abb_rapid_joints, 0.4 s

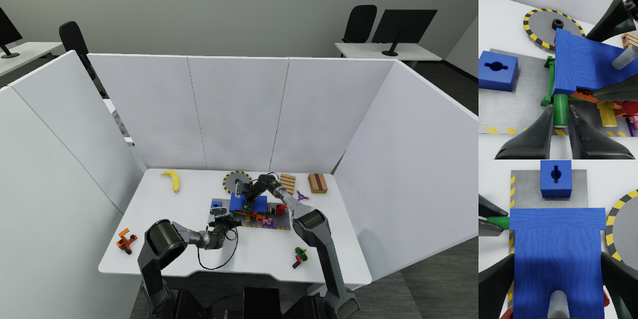R joints 31 136 -111 26 58 -70, 413 32 85, 2 46 -89, 100 -3 1, 91. L joints -45 105 -36 -48 -34 4, 337 87 73, 76 -21 -62, -3 -96 28, 16. Camera -95 19 944, 68 4 -73, 5 -100 0
T_ROB_R: MoveAbsJ [31.1,135.6,-111.0,26.3,58.2,-69.8], vmax, fine, tool0;
T_ROB_R: g_MoveTo 90.8;
T_ROB_L: MoveAbsJ [-44.9,104.9,-36.2,-47.6,-33.7,3.7], vmax, fine, tool0;
T_ROB_L: g_MoveTo 15.5;

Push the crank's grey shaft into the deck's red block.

T_ROB_R: MoveAbsJ [31.1,135.6,-111.0,26.3,58.2,-69.9], vmax, fine, tool0;
T_ROB_R: g_MoveTo 99.6;
T_ROB_L: MoveAbsJ [-44.4,105.2,-37.0,-48.1,-33.4,4.4], vmax, fine, tool0;
T_ROB_L: g_MoveTo 25.6;
